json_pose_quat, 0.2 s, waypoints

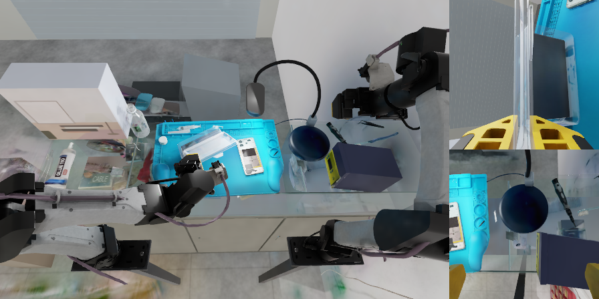R 280 -351 301, 47 2 -88, 1 -100 -2, 94. L 236 65 139, 91 -16 -39, -41 -23 -88, 8. Camera -114 2 762, 52 -3 -85, -2 -100 2
{"right": {"position": [0.280, -0.351, 0.301], "rotation": [0.010, -0.971, 0.000, -0.241], "gripper": 0.094}, "left": {"position": [0.236, 0.065, 0.139], "rotation": [0.288, -0.626, 0.548, -0.474], "gripper": 0.008}}

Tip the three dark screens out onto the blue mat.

{"left": {"position": [0.232, 0.059, 0.134], "rotation": [0.275, -0.620, 0.562, -0.473], "gripper": 0.000}}
